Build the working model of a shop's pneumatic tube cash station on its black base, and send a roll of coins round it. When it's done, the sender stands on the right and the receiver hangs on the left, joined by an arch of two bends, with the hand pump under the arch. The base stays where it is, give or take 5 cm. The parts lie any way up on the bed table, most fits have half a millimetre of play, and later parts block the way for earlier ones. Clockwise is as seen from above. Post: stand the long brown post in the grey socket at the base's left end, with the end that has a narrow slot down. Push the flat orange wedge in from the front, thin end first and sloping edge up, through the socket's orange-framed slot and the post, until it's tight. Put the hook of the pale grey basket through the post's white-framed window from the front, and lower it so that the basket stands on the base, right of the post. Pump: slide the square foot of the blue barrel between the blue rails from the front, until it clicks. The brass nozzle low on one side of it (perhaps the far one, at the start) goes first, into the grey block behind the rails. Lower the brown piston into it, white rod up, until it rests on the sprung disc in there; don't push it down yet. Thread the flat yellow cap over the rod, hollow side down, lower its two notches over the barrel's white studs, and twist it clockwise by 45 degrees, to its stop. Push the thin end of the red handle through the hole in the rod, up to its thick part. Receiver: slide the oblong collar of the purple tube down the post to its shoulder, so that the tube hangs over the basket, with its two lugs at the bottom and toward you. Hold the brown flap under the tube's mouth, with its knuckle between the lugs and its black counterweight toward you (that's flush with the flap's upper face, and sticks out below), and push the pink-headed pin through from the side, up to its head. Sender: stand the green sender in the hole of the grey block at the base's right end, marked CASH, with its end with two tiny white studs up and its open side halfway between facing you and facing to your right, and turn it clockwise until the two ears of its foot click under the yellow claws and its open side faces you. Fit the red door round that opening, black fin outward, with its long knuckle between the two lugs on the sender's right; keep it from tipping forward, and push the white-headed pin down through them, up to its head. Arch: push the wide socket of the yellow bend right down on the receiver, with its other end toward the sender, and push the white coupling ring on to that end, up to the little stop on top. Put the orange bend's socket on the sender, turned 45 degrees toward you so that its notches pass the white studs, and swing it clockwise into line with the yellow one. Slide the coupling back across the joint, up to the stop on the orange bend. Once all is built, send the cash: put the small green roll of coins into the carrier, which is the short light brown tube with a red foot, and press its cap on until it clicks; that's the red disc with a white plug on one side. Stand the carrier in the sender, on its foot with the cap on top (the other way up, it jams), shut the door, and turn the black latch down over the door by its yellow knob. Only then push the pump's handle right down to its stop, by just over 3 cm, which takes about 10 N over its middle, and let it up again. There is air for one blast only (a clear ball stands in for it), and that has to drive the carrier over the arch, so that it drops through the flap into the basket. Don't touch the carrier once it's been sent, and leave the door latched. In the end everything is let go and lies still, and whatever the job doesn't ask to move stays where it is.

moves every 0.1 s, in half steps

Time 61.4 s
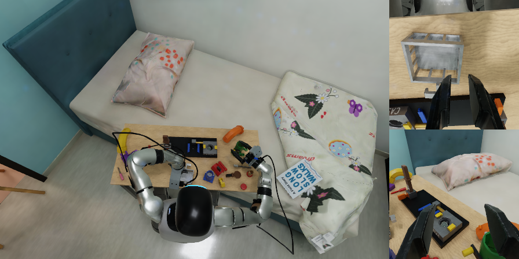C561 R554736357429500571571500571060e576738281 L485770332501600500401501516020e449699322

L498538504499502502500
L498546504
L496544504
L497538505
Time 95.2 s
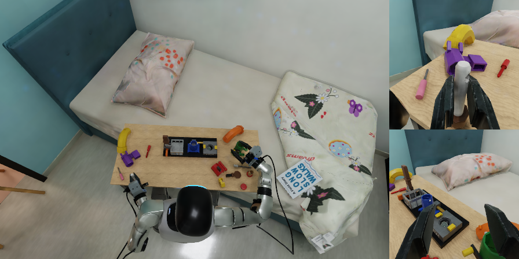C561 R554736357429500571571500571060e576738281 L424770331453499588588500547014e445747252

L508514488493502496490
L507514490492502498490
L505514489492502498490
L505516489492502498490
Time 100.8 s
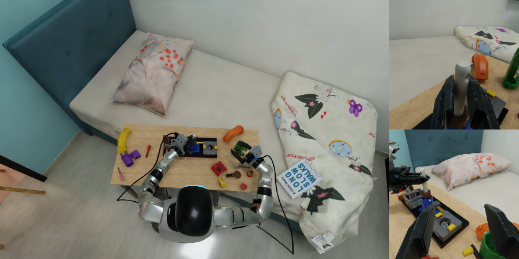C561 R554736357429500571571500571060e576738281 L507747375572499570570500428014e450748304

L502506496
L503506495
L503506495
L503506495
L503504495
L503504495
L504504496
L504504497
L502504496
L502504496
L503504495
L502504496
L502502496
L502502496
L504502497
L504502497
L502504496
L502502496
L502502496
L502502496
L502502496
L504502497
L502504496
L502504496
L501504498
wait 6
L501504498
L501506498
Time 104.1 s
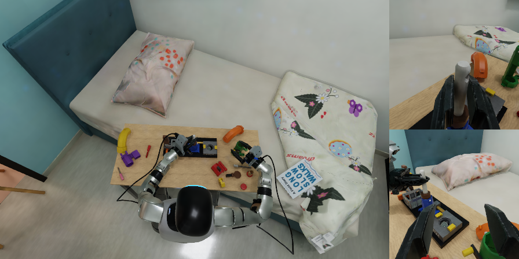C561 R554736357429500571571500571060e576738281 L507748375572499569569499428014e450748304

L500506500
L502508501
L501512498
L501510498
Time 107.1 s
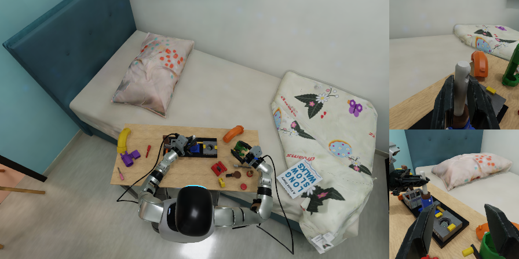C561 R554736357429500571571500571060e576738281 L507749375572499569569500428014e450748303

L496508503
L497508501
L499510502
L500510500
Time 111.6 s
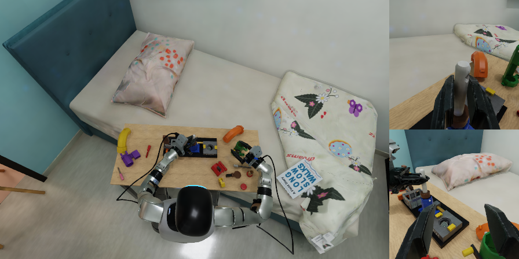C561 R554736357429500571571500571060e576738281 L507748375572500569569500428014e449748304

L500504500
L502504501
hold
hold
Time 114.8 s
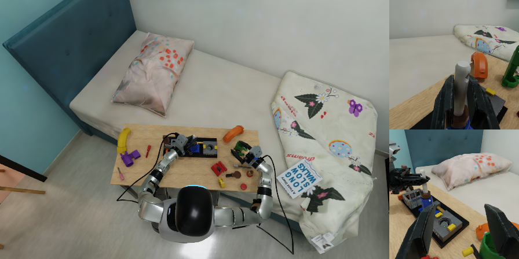C561 R554736357429500571571500571060e576738281 L507748375572500569569500428014e450748304

L496500503
hold
hold
hold
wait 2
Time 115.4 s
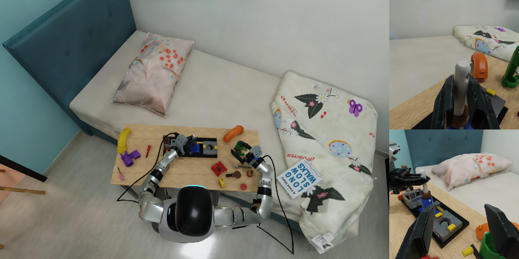C561 R554736357429500571571500571060e576738281 L507748375573499569569500427014e450748304

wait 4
L500506500
L500508500
L500510500
L500510500
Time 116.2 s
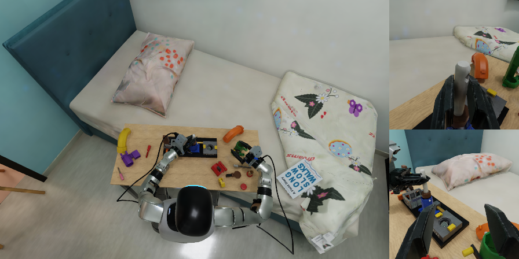C561 R554736357429500571571500571060e576738281 L507748376573498569569500427014e450748304

L501512498
L501516498
L501520498
L501522498
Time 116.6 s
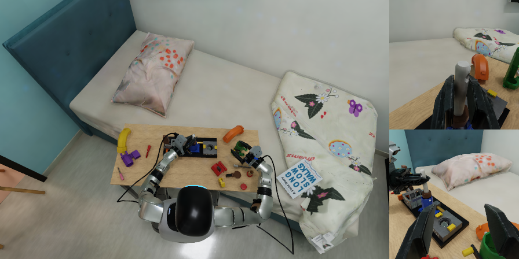C561 R554736357429500571571500571060e576738281 L507748376573496569569500427014e450748304

L501522498495498502490
L501522498494498504490
L501522498494500504490
L501522498494500504490
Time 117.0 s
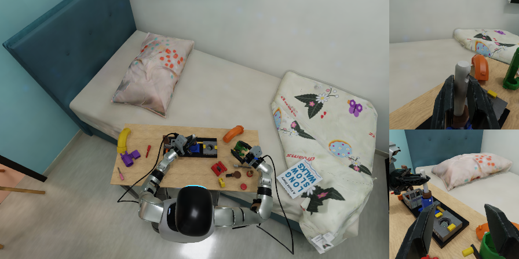C561 R554736357429500571571500571060e576738281 L507748376573496569569501427014e451748304

L501522498494500504490
L501522498494500504490
L501522498494500504490
L501522498492500503490
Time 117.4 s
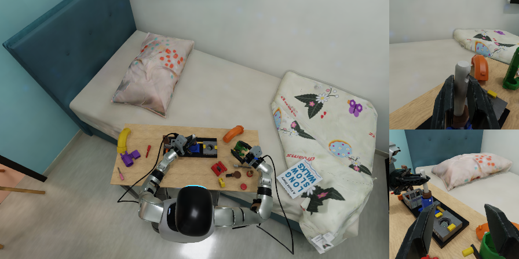C561 R554736357429500571571500571060e576738281 L507748376573495568569501427014e451748304

L501522498491500504490
L501522498491500504490
L501522498494500504490
L501522498494500504490
L501522498494500504490
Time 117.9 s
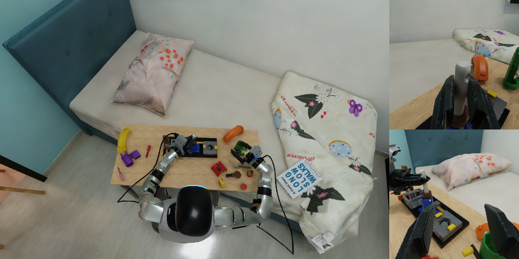C561 R554736357429500571571500571060e576738281 L507748376573495568569501427014e451748304

L501522498494500504490
L501520498494500504490
L501514498494500504490
L501508498494500504490
L501508498494500504490
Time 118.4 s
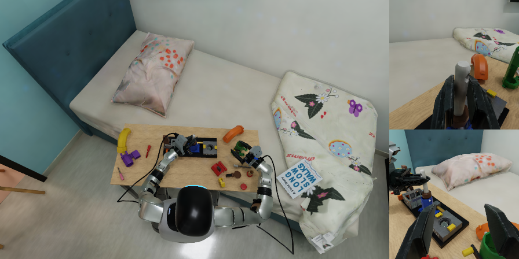C561 R554736357429500571571500571060e576738281 L507748375573497568568501427014e450748304

L500508500
L500510500
L500512500
L500512500
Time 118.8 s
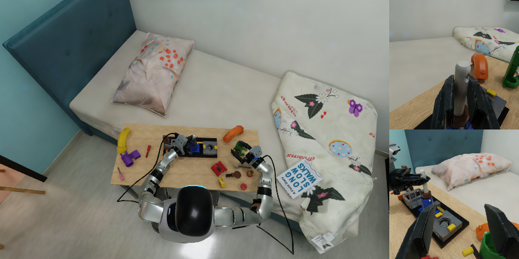C561 R554736357429500571571500571060e576738281 L507748375573497568568501427014e450748304

L499514497
L499514497
L499516497495500502490
L501516498494500504490
L500516500494500504490
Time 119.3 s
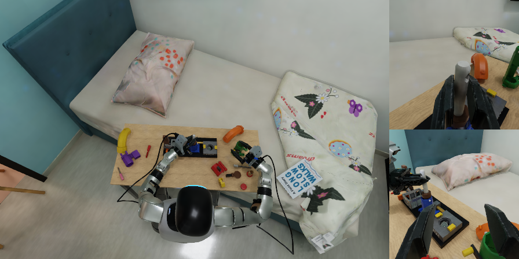C561 R554736357429500571571500571060e576738281 L507748375573497568568501427014e450748304

L500518500494500504490
L500518500494500504490
L500520500
L500520500496498503490
L500520500495498502490
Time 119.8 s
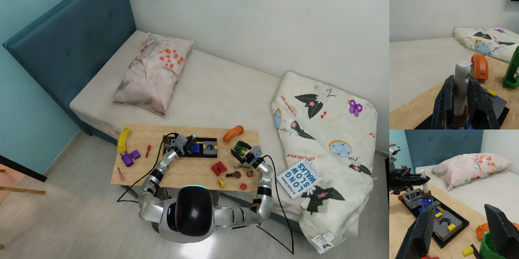C561 R554736357429500571571500571060e576738281 L507748375573497569569501427014e450748304

L501520498493500501490
L501520498490500502490
L500522496489500504490
L499522497490500506490
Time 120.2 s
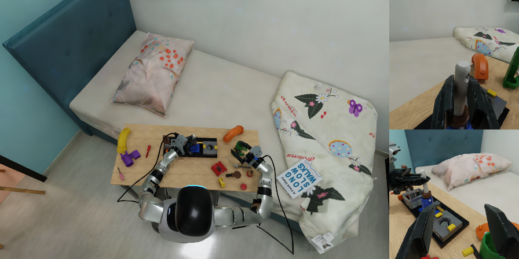C561 R554736357429500571571500571060e576738281 L507748375573498569569500427014e450748304

L499522497490500506490
L498522499493500505490
L498522499495500506490
L497516501498500504490
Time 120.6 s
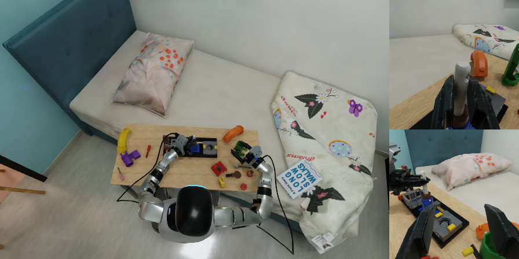C561 R554736357429500571571500571060e576738281 L507749375573500568568500427014e450748304

L497514501501498503490
L497514501497498501490
L497514501
L497516501
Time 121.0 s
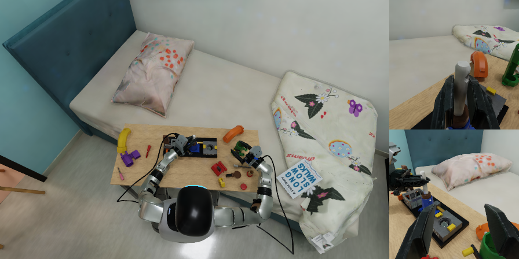C561 R554736357429500571571500571060e576738281 L507749375573499568568501427014e450748304

L499518502496498500490
L499518502
L497518501
L499518502
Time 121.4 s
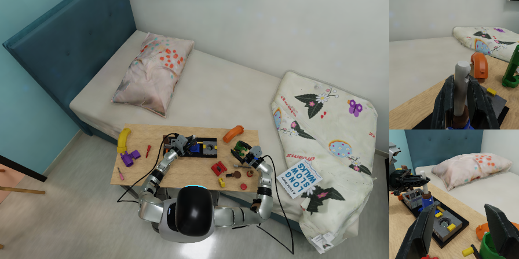C561 R554736357429500571571500571060e576738281 L507749375573497568568501427014e450748304

L500518500
L499518502
L499518502
L500518500
L500518500
L500518500
L500518500
L499518502
L500518500
L498516499
L498516499
L500516500
L498516499
L498516499
L500514500
L498516499
L498516499
L498516499
L500516500
L500506500497500501490
L498498499
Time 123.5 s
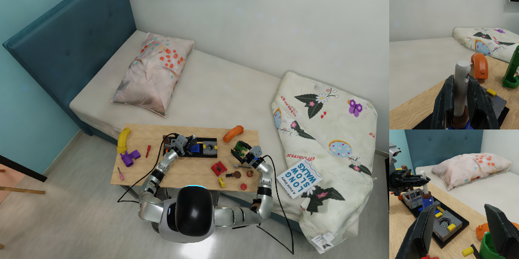C561 R554736357429500571571500571060e576738281 L507749375573497568569500427014e450748304

L500490500
L500482500500500500490
L498484499
L497484501
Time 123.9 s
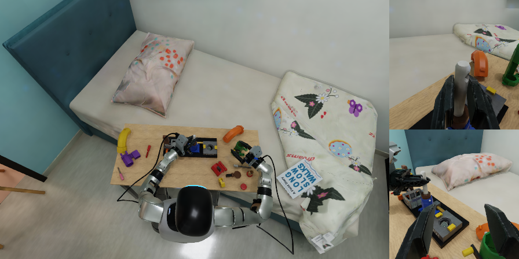C561 R554736357429500571571500571060e576738281 L508749375573500569569500427014e450748304

L497484501
L497484501
L499484502
L499484502
L497486501
L497486501
L499484502504500496490
L499484502504500496490
L497486501
L497484501
L499484502
L501484498504500496490
L500484496504500496490
L500486496504502496490
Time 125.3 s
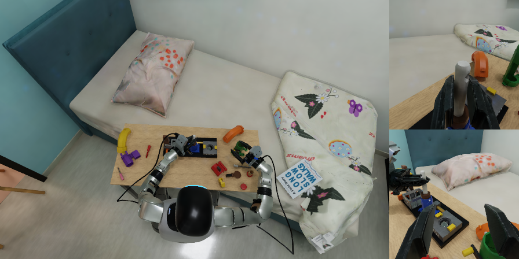C561 R554736357429500571571500571060e576738281 L507749375572500569569500428014e450748304

L501490498504502496490
L500492500504502496490
L500494500
L500494500
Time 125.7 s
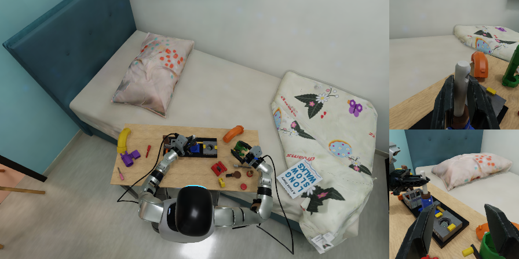C561 R554736357429500571571500571060e576738281 L507749375572499569569500428014e450748303

L501492498
L501492498
L501492498
L501492498
L501492498
L501492498
L501492498
L501492498
L501492498
L501492498
L501492498
L501492498
L500492500
L500494500
L500494500
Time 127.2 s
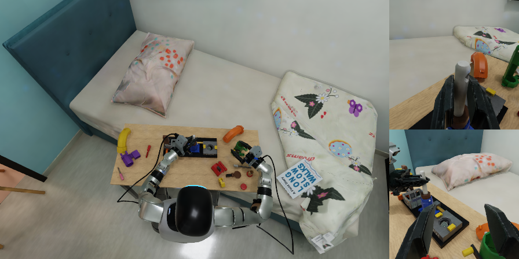C561 R554736357429500571571500571060e576738281 L507749375572498569569499428014e450748303

L500494500
L500494500
L500494500
L500494500
L500494500
L499494502
L499496502
L499496502
L499496502
hold
L501496503
L501496503
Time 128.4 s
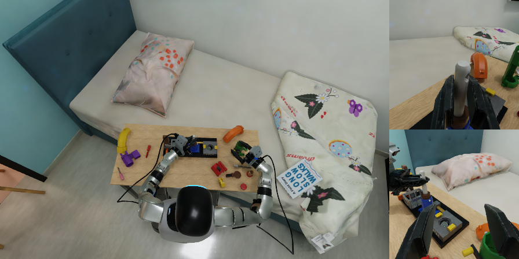C561 R554736357429500571571500571060e576738281 L507749375573498569569500427014e450748303

hold
L502496501
L502496501
L502496501
L502496501
L502496501
L502496501
L502496501
L500496500
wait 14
L500502500
L500504500
L500508500
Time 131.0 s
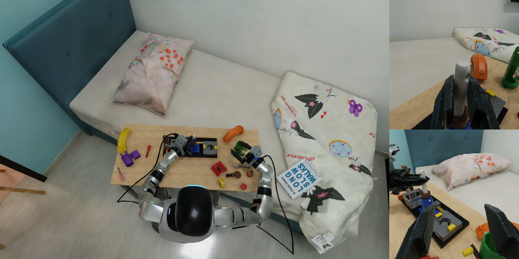C561 R554736357429500571571500571060e576738281 L507748375573497569569500427014e450748303

L500512500
L502512501
L502514501
L500516500496500503490
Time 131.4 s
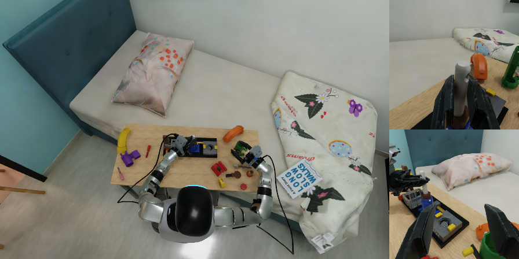C561 R554736357429500571571500571060e576738281 L507749375573496568568500427014e451748303

L501516498
L503516499
L501516498
L501516498
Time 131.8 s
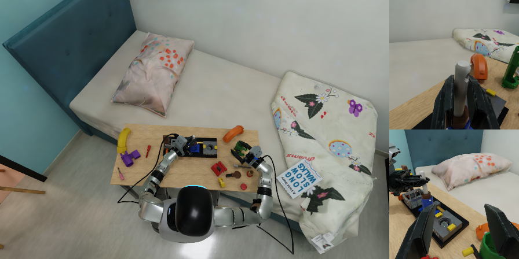C561 R554736357429500571571500571060e576738281 L507749375573496568568500427014e451748303

L501516498494498504490
L501516498494498504490
L501516498
L501516498
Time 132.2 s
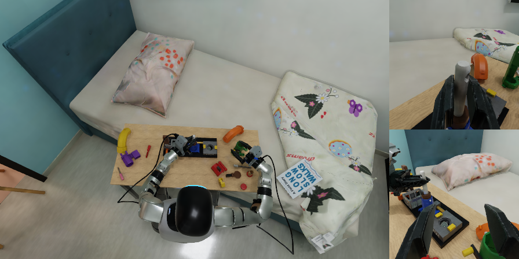C561 R554736357429500571571500571060e576738281 L507749375572496569569500428014e451748303

L501516498
L501516498
L501516498
L501516498
L501516498
L501516498
L501512498
L501508498496502503490
L501504498
L501500498
hold
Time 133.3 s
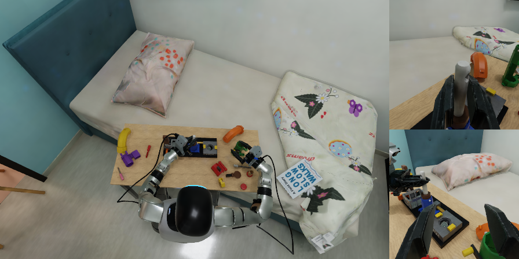C561 R554736357429500571571500571060e576738281 L507749375573498568568500427014e450748303

hold
L499502502
hold
L499504502
L497506501
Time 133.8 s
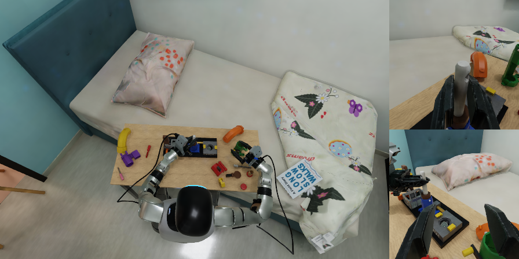C561 R554736357429500571571500571060e576738281 L507749375573498568568501427014e450748304

L497506501
L499508502
L499508502
L499510502
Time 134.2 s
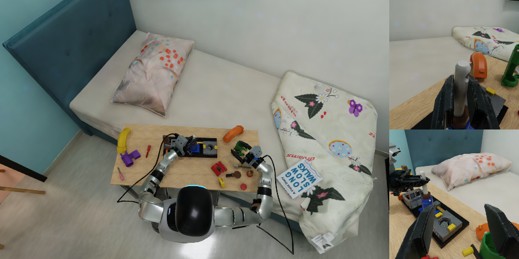C561 R554736357429500571571500571060e576738281 L507749375573497568568501427014e450748304

L500510500
L498510499496498503490
L500512500
L499514502
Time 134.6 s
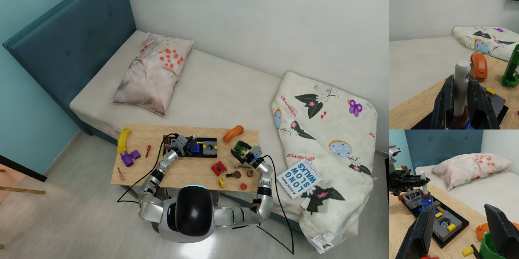C561 R554736357429500571571500571060e576738281 L507749375573497568568501427014e450748304

L499514502
L500514500496498500490
L501512498494498499490
L499514497493500501490
